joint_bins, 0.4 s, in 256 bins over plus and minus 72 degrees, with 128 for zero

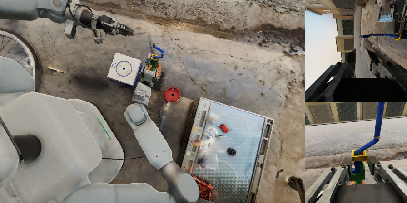R joints 2 55 -74 116 66 8 47, 492 117 451, 77 61 -20, 62 -79 -3, 33. L joints 35 18 21 -123 12 -25 -25, 442 208 621, 65 -75 -10, -8 6 -99, 22. Camera 319 -126 1253, 6 9 -99, 83 -56 0

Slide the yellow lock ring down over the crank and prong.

123 128 130 125 124 127 126 0 128 128 128 128 128 128 128 56
